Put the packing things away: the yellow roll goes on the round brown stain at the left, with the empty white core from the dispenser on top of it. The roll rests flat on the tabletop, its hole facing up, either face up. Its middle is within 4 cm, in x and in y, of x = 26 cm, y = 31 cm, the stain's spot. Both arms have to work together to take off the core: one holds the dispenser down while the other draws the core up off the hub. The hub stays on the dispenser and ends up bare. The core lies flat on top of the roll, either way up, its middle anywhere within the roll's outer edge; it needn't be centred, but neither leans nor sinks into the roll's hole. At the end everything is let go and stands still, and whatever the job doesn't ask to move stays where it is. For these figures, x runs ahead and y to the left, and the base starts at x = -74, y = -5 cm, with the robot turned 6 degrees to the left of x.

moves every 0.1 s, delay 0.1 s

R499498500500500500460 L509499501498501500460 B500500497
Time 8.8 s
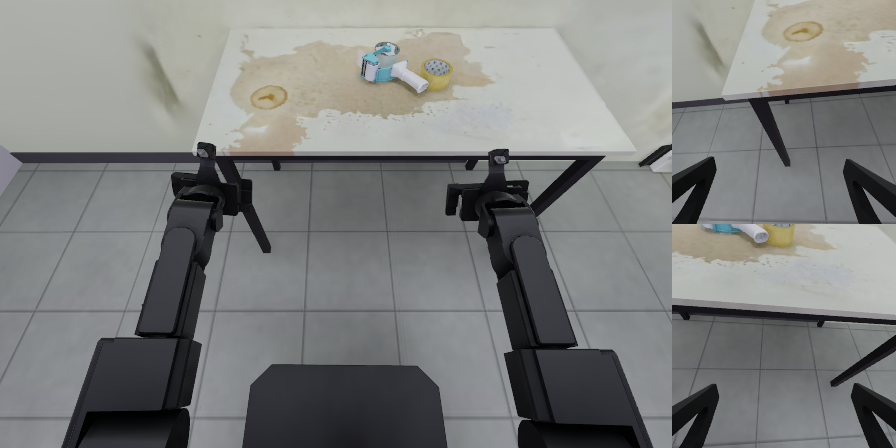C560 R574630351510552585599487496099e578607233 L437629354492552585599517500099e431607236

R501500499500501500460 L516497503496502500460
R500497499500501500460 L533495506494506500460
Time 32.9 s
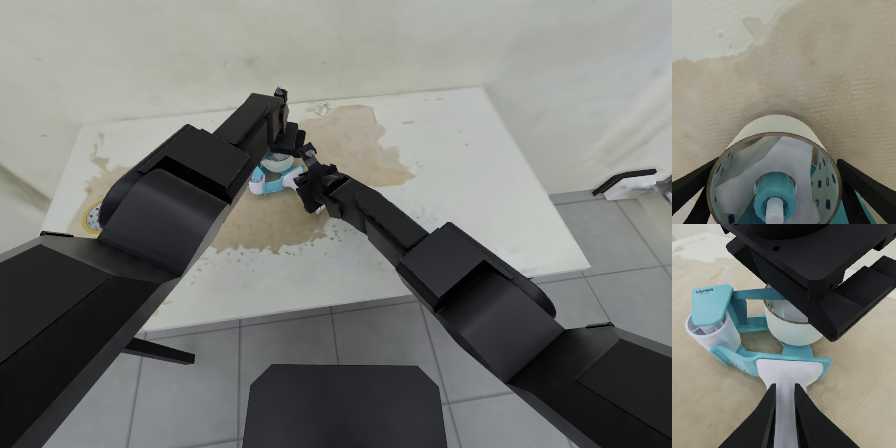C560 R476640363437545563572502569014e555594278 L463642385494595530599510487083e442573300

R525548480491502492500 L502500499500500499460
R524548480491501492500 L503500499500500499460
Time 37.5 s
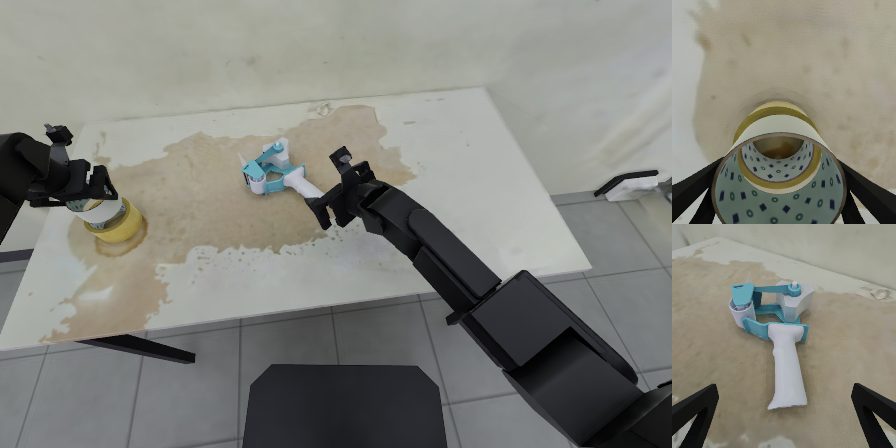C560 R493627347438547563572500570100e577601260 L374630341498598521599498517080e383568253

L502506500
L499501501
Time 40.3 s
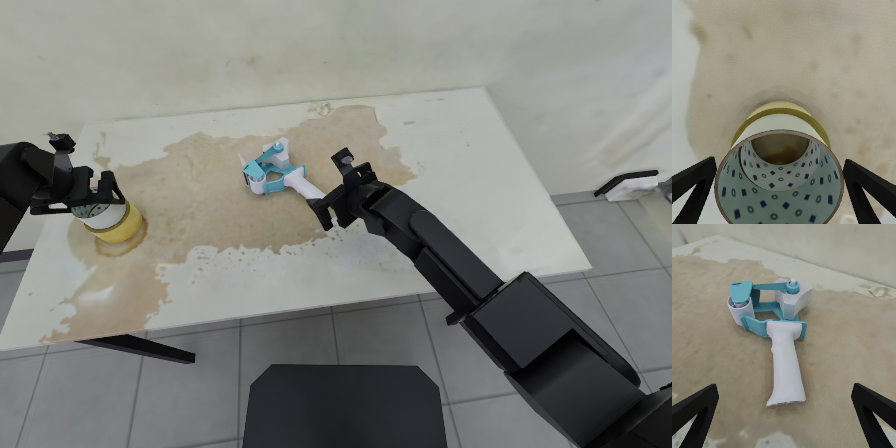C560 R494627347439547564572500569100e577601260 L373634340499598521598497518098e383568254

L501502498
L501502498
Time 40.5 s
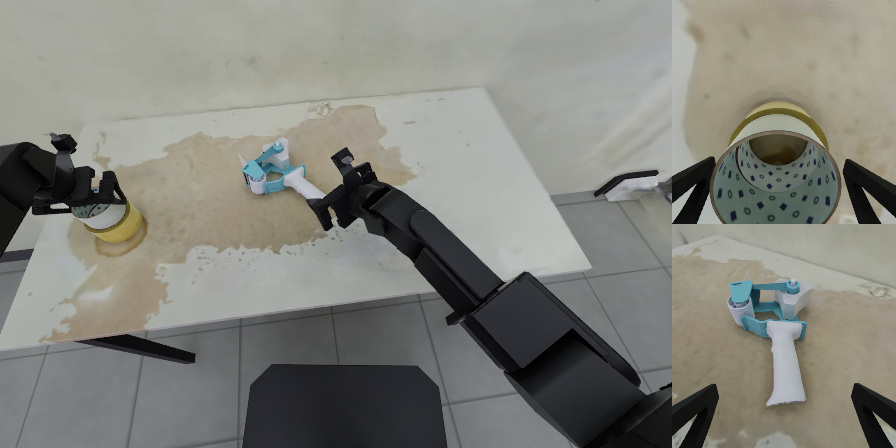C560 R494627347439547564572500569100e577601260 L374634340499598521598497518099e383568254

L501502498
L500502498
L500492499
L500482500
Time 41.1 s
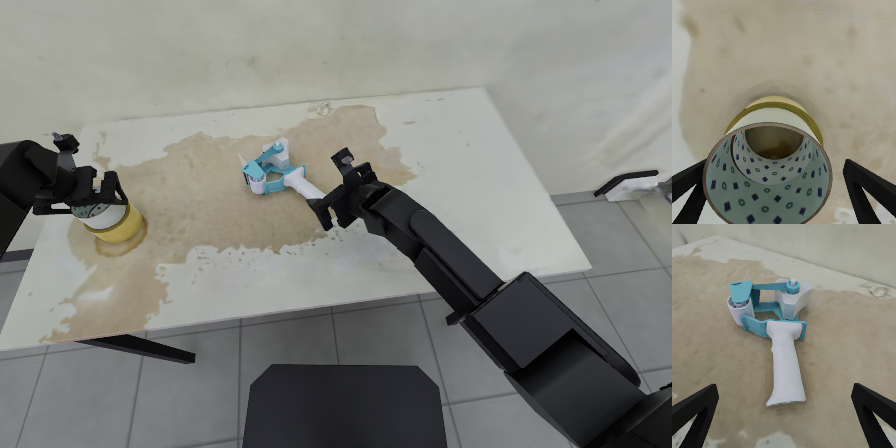C560 R494627347439547564572500569100e577601260 L376632339500598518598497518099e383568254

L493456503503500501500
L495465504503501501500e487480496
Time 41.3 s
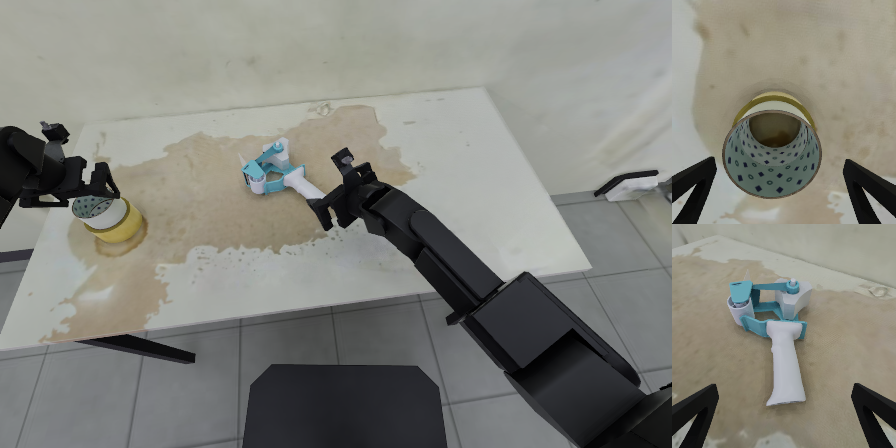C560 R494627347439547564572500569100e577601260 L375625339499598518598497518098e381566252

L497480503e491485498
L494487502501501503500
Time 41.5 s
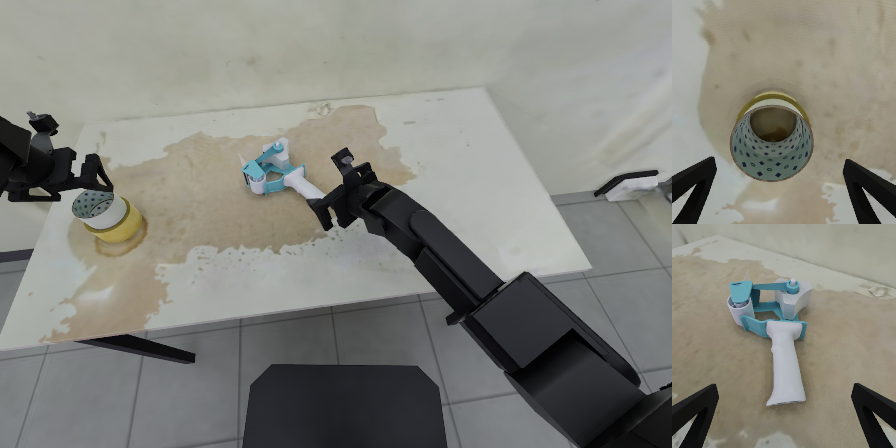C560 R494627347439547564572500569100e577601260 L375621339501598518598496518099e379564252

L497490506
L499491506
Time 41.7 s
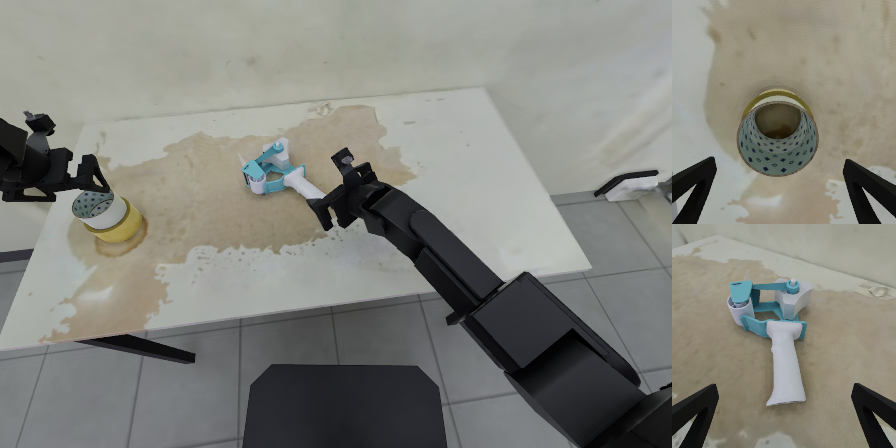C560 R494627347439547564572500569100e577601260 L374620338500598518598497518099e379562251

L498491506
L498491506
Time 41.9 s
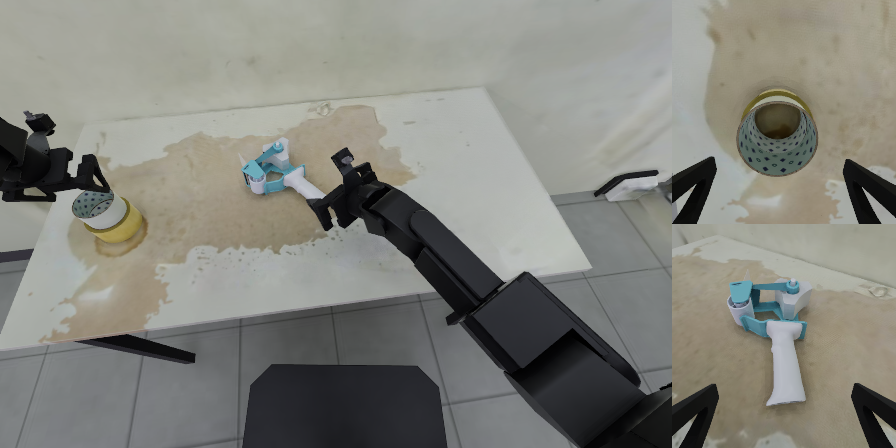C560 R494627347439547564572500569100e577601260 L374620338500598518598497518099e379562251

L498492504
L498495502
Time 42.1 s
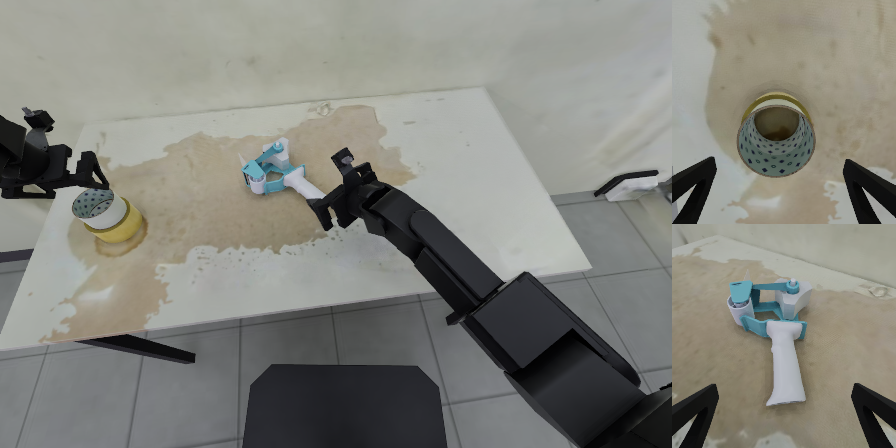C560 R494627347439547564572500569100e577601260 L375619339500598519598497518099e379562252

L497498500
L498499500
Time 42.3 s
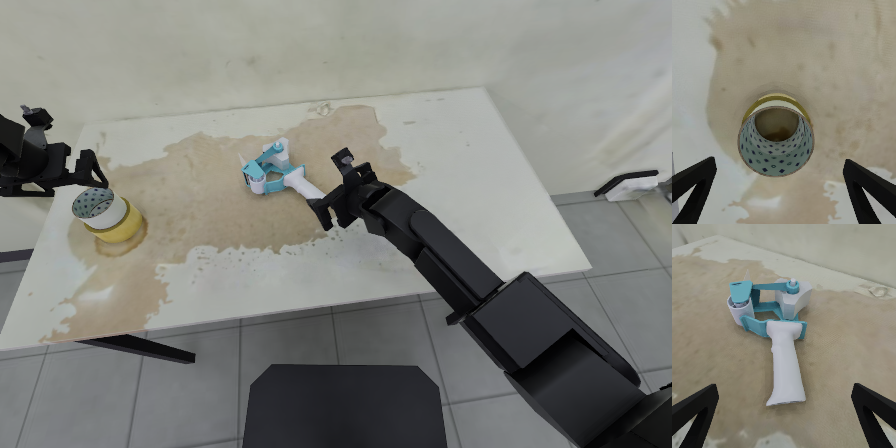C560 R494627347439547564572500569100e577601260 L374618339500598520598497517099e378562252

hold
hold
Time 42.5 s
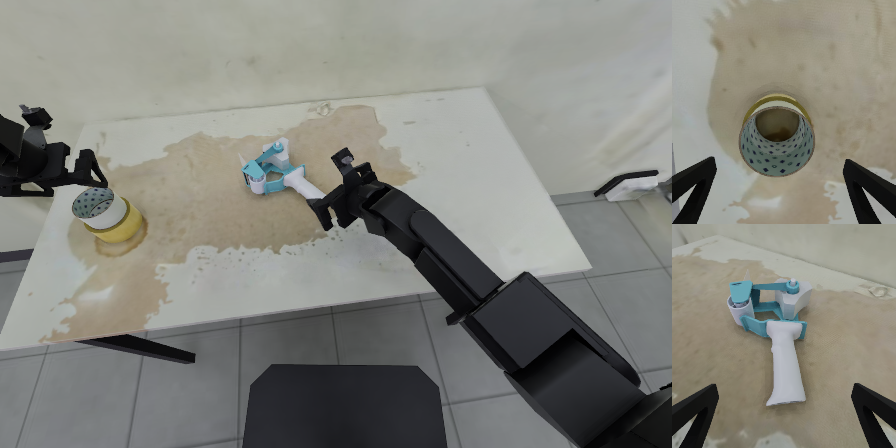C560 R494627347439547564572500569100e577601260 L374618340499598520598497517099e378562252

hold
hold
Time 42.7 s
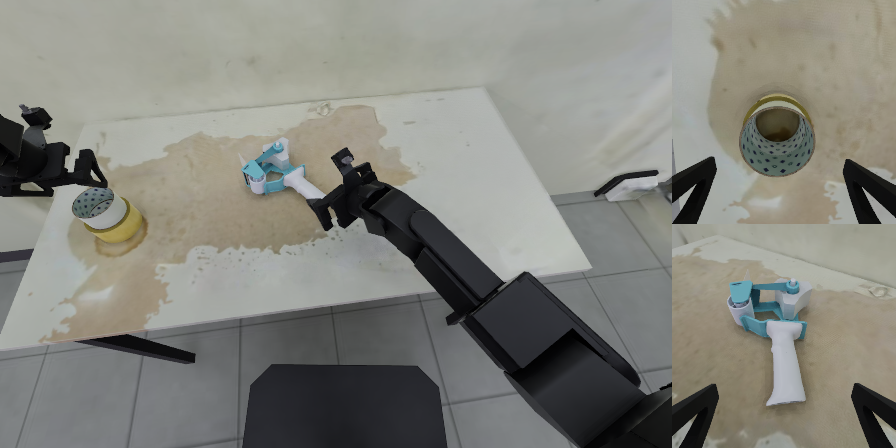C560 R494627347439547564572500569100e577601260 L374618340499598520598497517099e378562252

hold
hold
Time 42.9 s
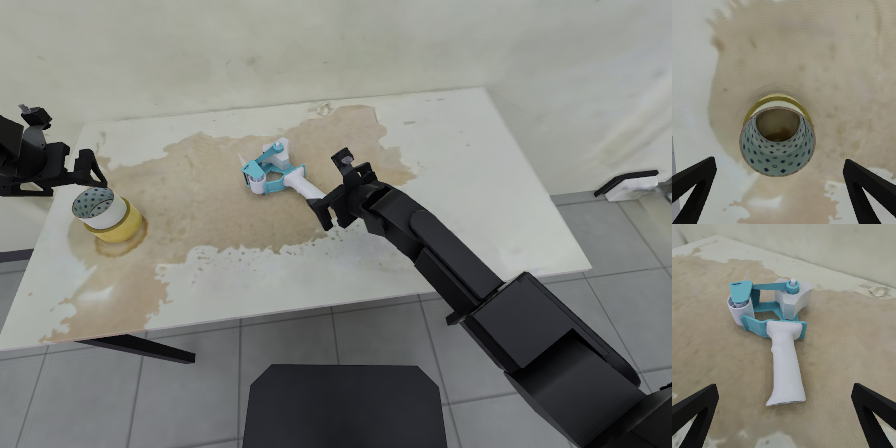C560 R494627347439547564572500569100e577601260 L374618340499598520598497517099e378562252

hold
hold
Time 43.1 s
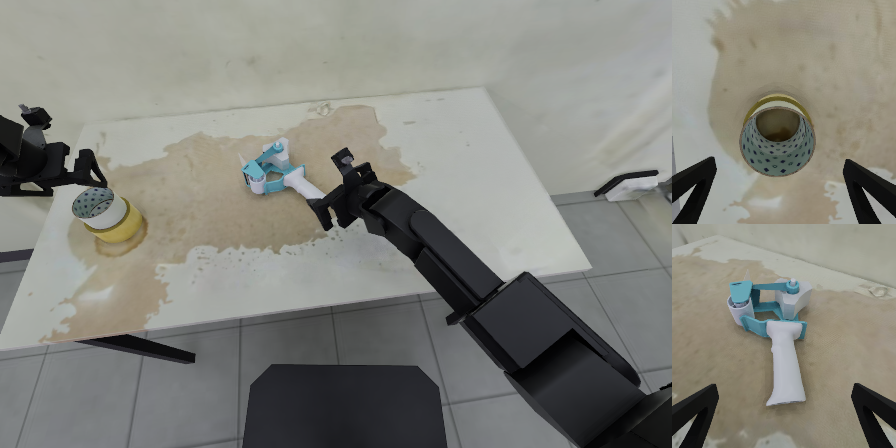C560 R494627347439547564572500569100e577601260 L374618340499598520598497517099e378562252

hold
hold
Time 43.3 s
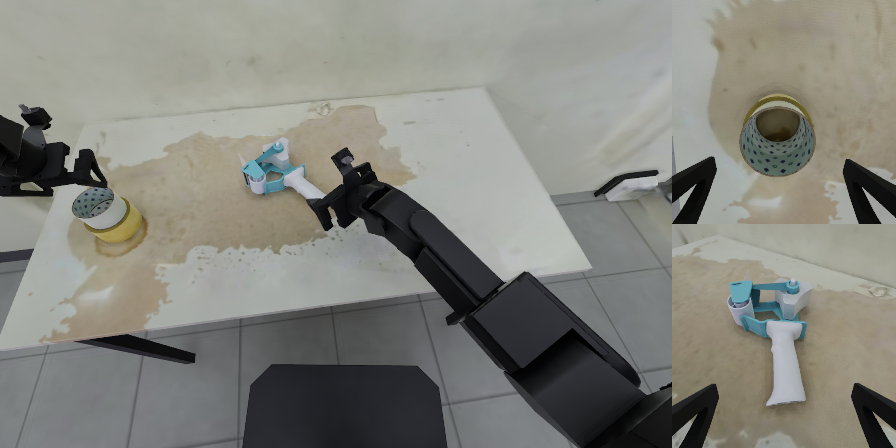C560 R494627347439547564572500569100e577601260 L374618340499598520598497517099e378562252

hold
hold
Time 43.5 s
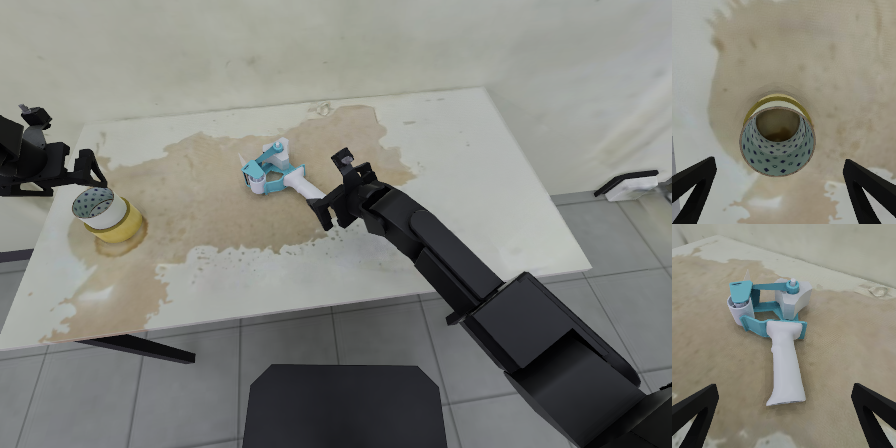C560 R494627347439547564572500569100e577601260 L374618340499598520598497517099e378562252

done
